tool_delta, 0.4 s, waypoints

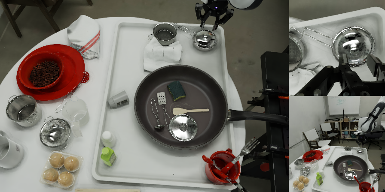R 239 681 644, 0 100 2, 97 1 -25, 38. Camera 785, -1 89 45, 100 1 0

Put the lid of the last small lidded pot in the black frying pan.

R499503546499497500501
